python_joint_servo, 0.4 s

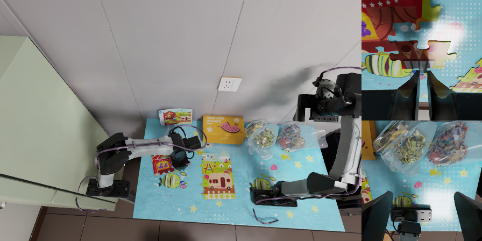R joints -11 85 111 -87 -5 -11, 273 -443 324, 49 0 -87, 2 -100 1, 87. L joints -67 111 78 -54 0 -82, 111 52 49, 2 -5 -100, 27 -96 6, 10. Camera -126 46 1001, 47 2 -88, 6 -100 1
right.servo_j([-0.190, 1.478, 1.936, -1.525, -0.089, -0.187])
right.gripper.move(0.087)
left.servo_j([-1.163, 1.943, 1.369, -0.942, 0.004, -1.438])
left.gripper.move(0.010)

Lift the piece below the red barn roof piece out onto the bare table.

left.servo_j([-1.291, 1.928, 1.442, -1.061, 0.002, -1.493])
left.gripper.move(0.000)
